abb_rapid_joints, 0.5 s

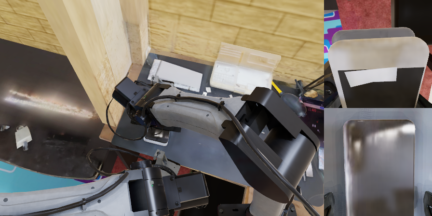R joints 50 109 68 -39 20 60, 283 16 25, 36 -10 -93, -21 -98 2, 94. L joints -80 74 49 -65 0 -56, 35 38 85, 0 0 -100, -41 -91 0, 60. Camera 0 15 703, 42 -1 -91, -2 -100 0
T_ROB_R: MoveAbsJ [49.8,109.4,68.1,-39.1,19.9,60.3], vmax, fine, tool0;
T_ROB_R: g_MoveTo 93.9;
T_ROB_L: MoveAbsJ [-80.1,74.5,49.0,-64.9,-0.2,-55.9], vmax, fine, tool0;
T_ROB_L: g_MoveTo 60.0;

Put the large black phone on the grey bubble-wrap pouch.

T_ROB_R: MoveAbsJ [49.7,109.3,67.7,-38.8,19.5,59.8], vmax, fine, tool0;
T_ROB_R: g_MoveTo 93.5;
T_ROB_L: g_MoveTo 19.6;
